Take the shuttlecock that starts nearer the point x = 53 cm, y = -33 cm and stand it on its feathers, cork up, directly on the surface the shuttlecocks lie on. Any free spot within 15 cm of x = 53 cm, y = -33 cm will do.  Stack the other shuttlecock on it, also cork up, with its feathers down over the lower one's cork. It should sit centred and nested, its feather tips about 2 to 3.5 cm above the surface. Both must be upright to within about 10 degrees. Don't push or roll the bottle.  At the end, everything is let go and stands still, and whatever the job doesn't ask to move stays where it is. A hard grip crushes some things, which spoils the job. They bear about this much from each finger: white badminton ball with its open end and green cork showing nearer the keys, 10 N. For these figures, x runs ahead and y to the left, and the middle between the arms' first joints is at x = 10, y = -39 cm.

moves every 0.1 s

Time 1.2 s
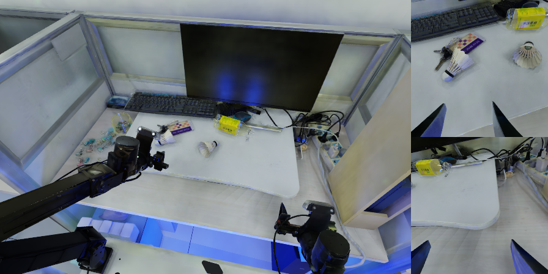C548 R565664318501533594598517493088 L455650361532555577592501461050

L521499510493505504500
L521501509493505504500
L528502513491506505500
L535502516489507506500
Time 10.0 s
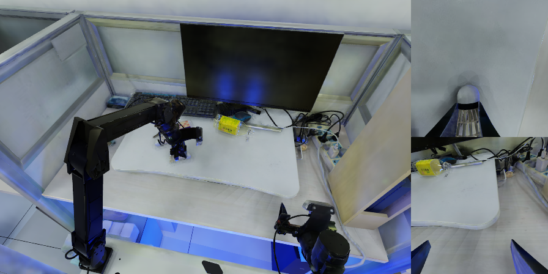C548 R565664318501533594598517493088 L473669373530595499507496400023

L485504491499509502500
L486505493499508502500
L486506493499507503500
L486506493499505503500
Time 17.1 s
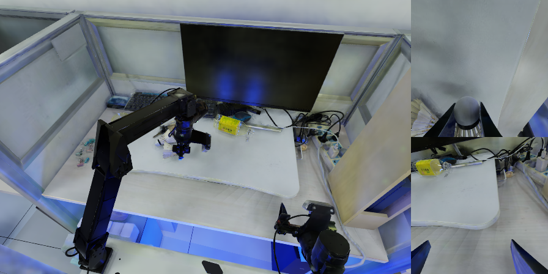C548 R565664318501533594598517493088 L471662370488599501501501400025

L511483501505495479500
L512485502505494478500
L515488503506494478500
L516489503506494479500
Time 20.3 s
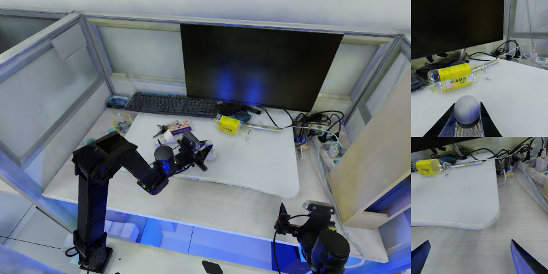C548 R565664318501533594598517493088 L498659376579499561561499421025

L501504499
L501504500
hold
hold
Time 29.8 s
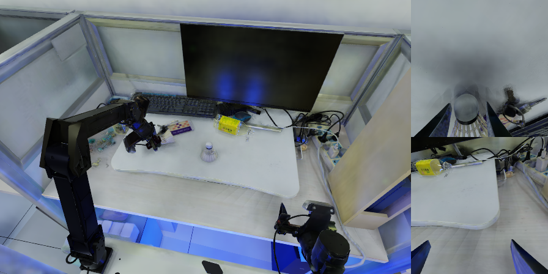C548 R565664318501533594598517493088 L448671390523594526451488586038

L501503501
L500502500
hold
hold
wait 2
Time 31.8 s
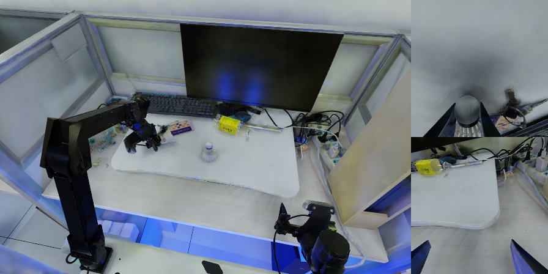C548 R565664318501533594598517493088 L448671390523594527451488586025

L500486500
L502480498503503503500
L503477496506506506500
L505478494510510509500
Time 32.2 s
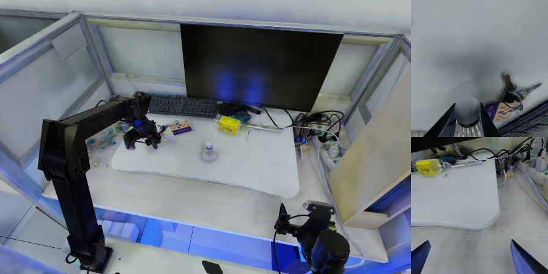C548 R565664318501533594598517493088 L449665389520593529456482588025

L504480494513512511500
L505485493514513513500
L506487493514513513500
L507489493514513513500
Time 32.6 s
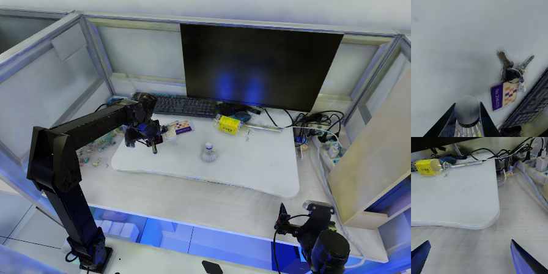C548 R565664318501533594598517493088 L452661385512591540475463590025

L506489493515513513500
L507490493515513513500
L507489494515513512500
L508489494515513512500
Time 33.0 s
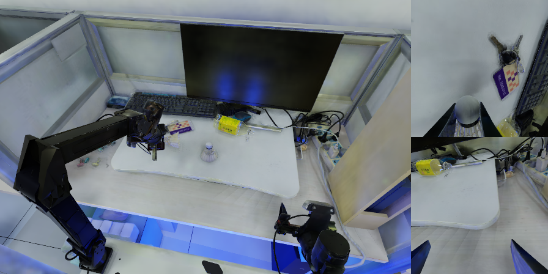C548 R565664318501533594598517493088 L455659381507585553498447585025

L508488494515513513500
L508487493516513513500
L507485493516513513500
L507484493516513513500
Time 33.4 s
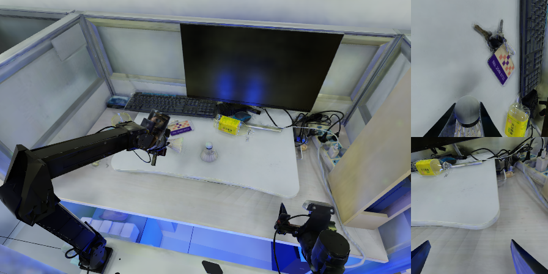C548 R565664318501533594598517493088 L459656376505575565521435573025

L508485494515513513500
L508486493515513513500
L508485493515512513500
L509485493516512513500
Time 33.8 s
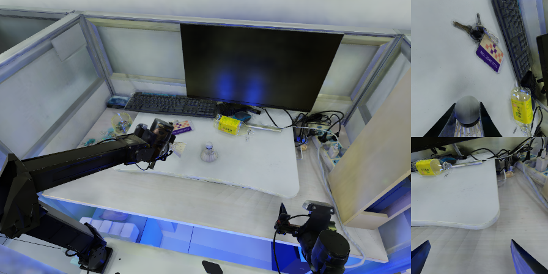C548 R565664318501533594598517493088 L463653372506565576544430556025

L509485493516512512500
L509485493516513512500
L509485493516513512500
L509486492516512513500
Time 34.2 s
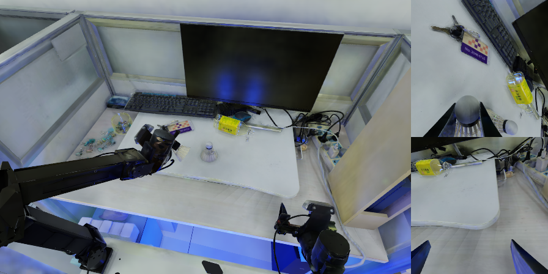C548 R565664318501533594598517493088 L466650368511552584563431535025

L509486492516512513500
L509486492516512513500
L509486492516512512500
L510487491515512512500
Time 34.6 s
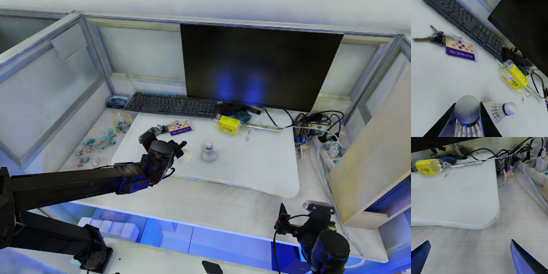C548 R565664318501533594598517493088 L470648363519540590578439511025

L510488491515513512500
L510488491516513512500
L510488491516513512500
L511488490516513511500
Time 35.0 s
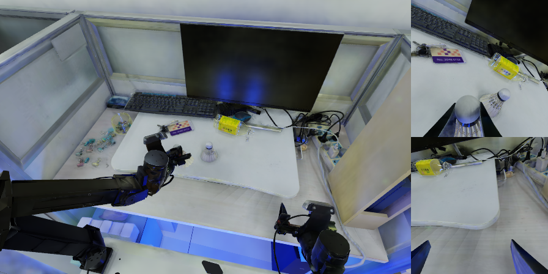C548 R565664318501533594598517493088 L473647360528529591587452488025

L512489489515513511500
L512490489515514511500
L512489490515513511500
L509491493510509507500
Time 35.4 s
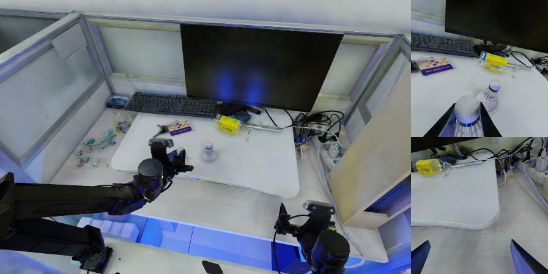C548 R565664318501533594598517493088 L476646356539520590590469468025

L508491494509508505500
L507493494509508506500
L508493493510509506500
L506493495507506504500
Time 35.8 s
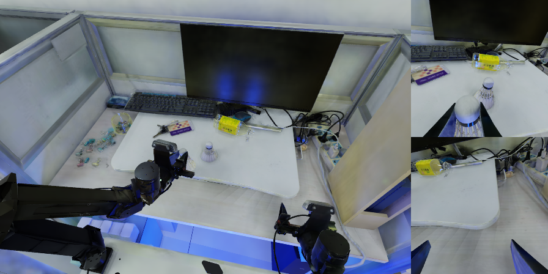C548 R565664318501533594598517493088 L478645354546516587588480458025

L506493495508507504500
L506493494510509506500
L506492494510509506500
L505492496510509506500
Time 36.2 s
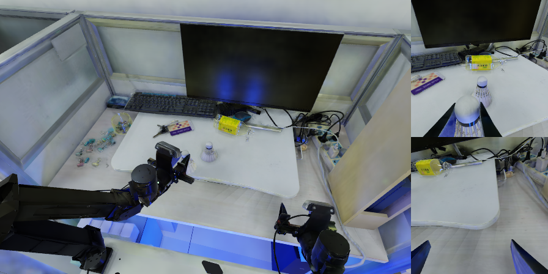C548 R565664318501533594598517493088 L479645352553513584585492448025

L504493497509508506500
L503494498507506503500
L502493499504503500500
L501494500
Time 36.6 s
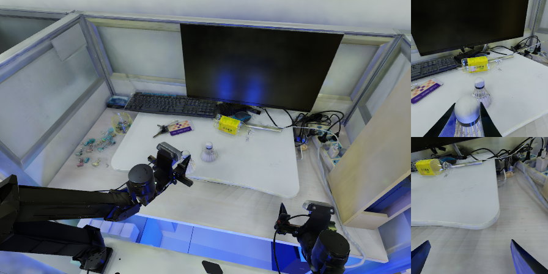C548 R565664318501533594598517493088 L480644352557511581582499442025

L501495500
L501495500
L500495500
L500495500
L500497500
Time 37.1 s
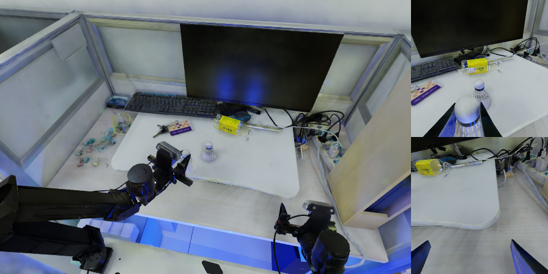C548 R565664318501533594598517493088 L480643352558510581582499442025

hold
hold
hold
hold
L503496504
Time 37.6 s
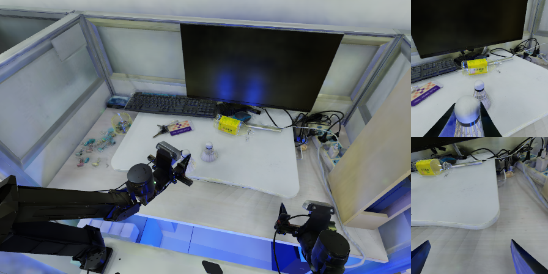C548 R565664318501533594598517493088 L480643352558510581581499442025

L506492507
L514488516
L519487523
L516491518
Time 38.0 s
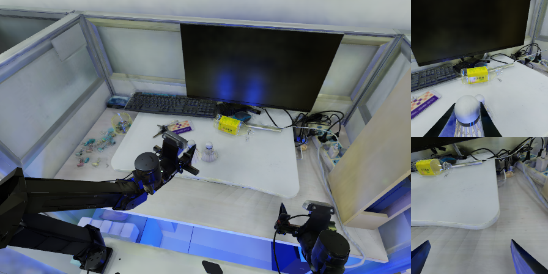C548 R565664318501533594598517493088 L485638358558508581582499442025

L517495519
L521497524
L519496522
L519499523
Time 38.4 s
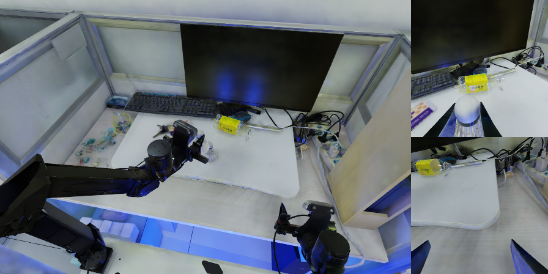C548 R565664318501533594598517493088 L492636367558509581582499442025

L522503526
L519504523
L512514514
L507523508
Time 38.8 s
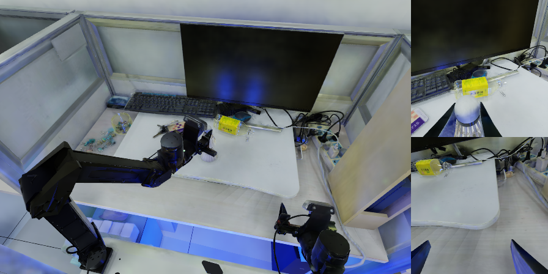C548 R565664318501533594598517493088 L498640374558510581582499442025

L505526506
L503514503
L501509501
L500511500
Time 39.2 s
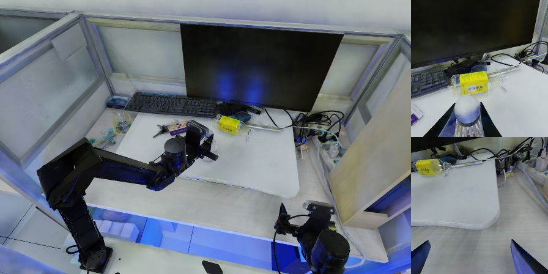C548 R565664318501533594598517493088 L499646375558510581581499442025

L500516500
L500512500
L500509500
L500508500
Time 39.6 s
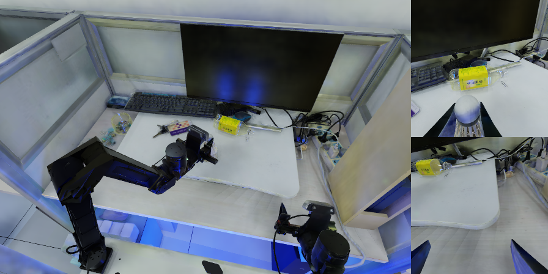C548 R565664318501533594598517493088 L499651375558510581581499442025

L500508500
L500508499
L500509499
L500506500
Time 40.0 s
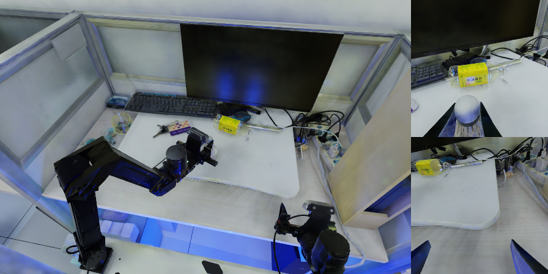C548 R565664318501533594598517493088 L499654375558510581581499442025

L499503500
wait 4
L500502500
L500503500
L500504500
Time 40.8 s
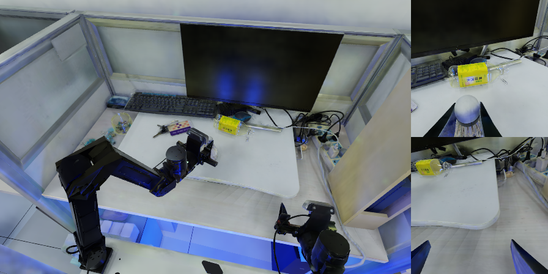C548 R565664318501533594598517493088 L499654375558509581581499442025

L500504500
L500504500
L499504500
L499504500
L500504500
L499504500
L499504500
L499504500
L500503500
L500503500
L499503500
L500503500
L500503500
L499503500
L499503500
L500502500
L500502500
L500502500
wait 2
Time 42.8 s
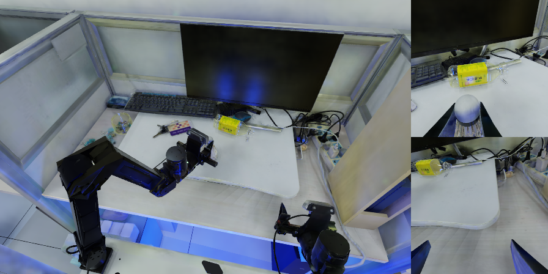C548 R565664318501533594598517493088 L499654375558509581581499442025

L500501500500500501531
L500501500500500501531
L501492500502500498519
L502483501504500495500
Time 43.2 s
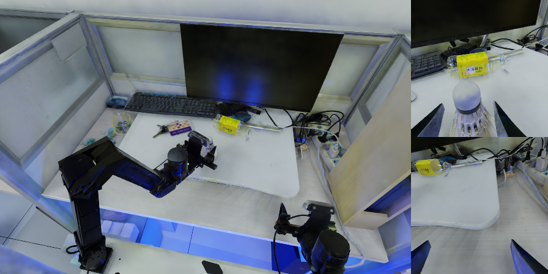C548 R565664318501533594598517493088 L498658375557515581582500442055

L501485501504500495500
L501488501503500496500
L501493501
L497497496
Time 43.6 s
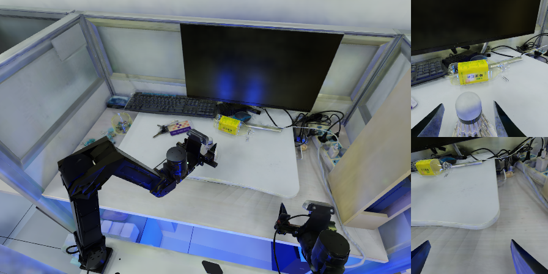C548 R565664318501533594598517493088 L498655375558510581582499442055

L494499491
L486498480
L481497472
L487497480
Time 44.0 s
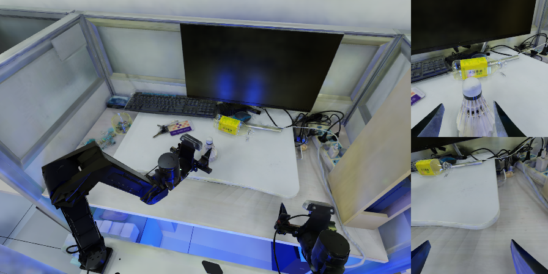C548 R565664318501533594598517493088 L493654368558510581582499442055

L488494483
L487493481
L486493480
L491500488
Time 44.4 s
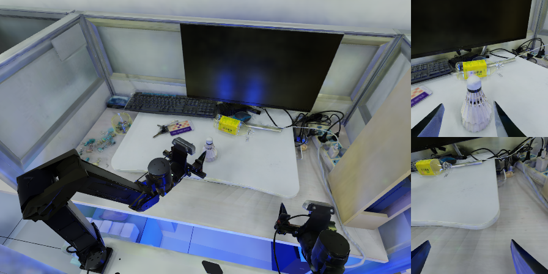C548 R565664318501533594598517493088 L489649362558508581582499442055

L492495488
L490487485
L492487487
L495496492498500503500
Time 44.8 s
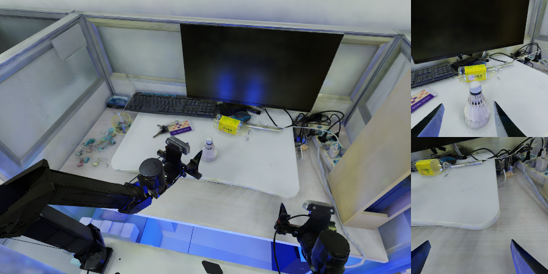C548 R565664318501533594598517493088 L486643357558507581582499442055

L498504496498500503500
L499505498
L500505499
L500505499
L500505499
L500505499
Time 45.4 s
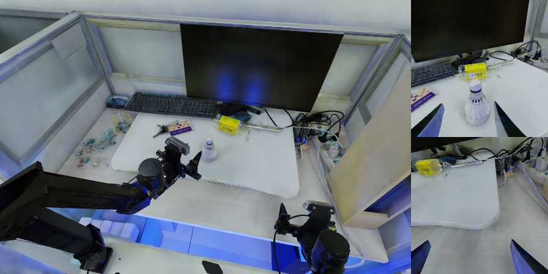C548 R565664318501533594598517493088 L486643357558508581582499442055

L500504500
L500503500
L500502500
hold
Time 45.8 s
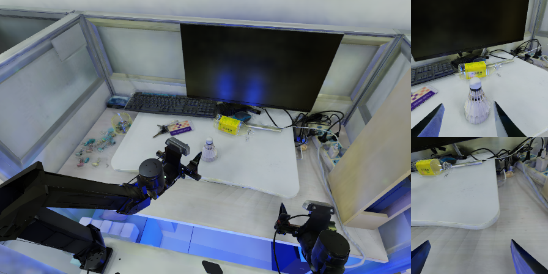C548 R565664318501533594598517493088 L486644357558509581582499442055

hold
hold
hold
hold
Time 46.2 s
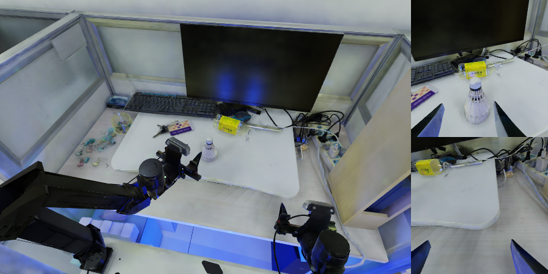C548 R565664318501533594598517493088 L486644357558509581582499442055

hold
hold
hold
hold
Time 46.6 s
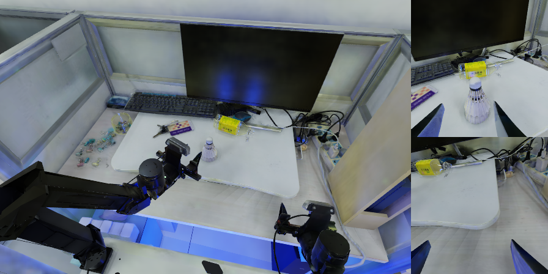C548 R565664318501533594598517493088 L486644357558509581582499442055

hold
hold
hold
hold
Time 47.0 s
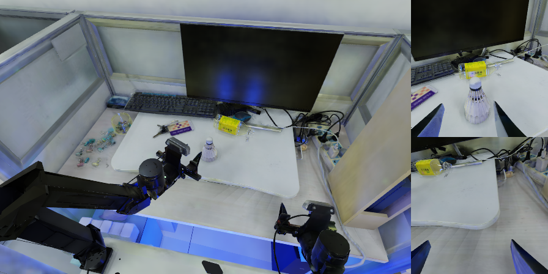C548 R565664318501533594598517493088 L486644357558509581582499442055

done
